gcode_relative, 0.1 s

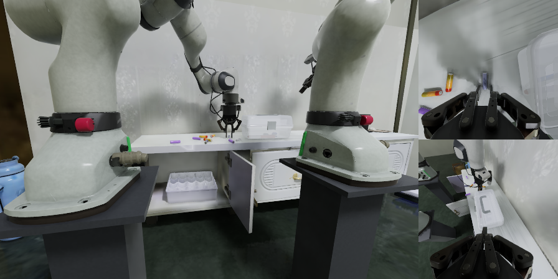R 427 -552 588, 19 59 -79, 95 -31 0, 0. L 491 -165 343, -3 0 -100, -31 -95 1, 26. Camera -405 121 498, 96 -19 -19, -19 -98 0

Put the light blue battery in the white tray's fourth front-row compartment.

T1 G91 G1 X0.0 Y0.0 Z0.0 A0.0 B0.0 C0.0 S0.0
T2 G91 G1 X0.0 Y0.0 Z0.0 A-0.1 B-0.1 C0.0 S26.4
